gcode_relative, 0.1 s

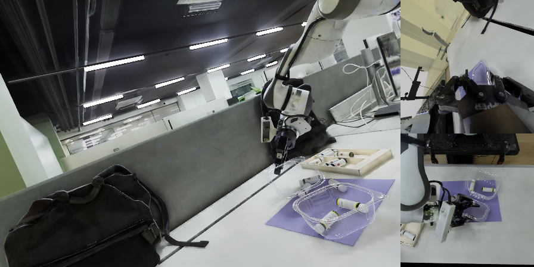R 620 9 134, -17 87 -47, 61 -28 -74, 57. Camera 70 576 393, 86 -51 -6, -49 -79 -37

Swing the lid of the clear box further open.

G91 G1 X-10.6 Y4.5 Z10.1 A-2.5 B-1.9 C1.5 S57.1
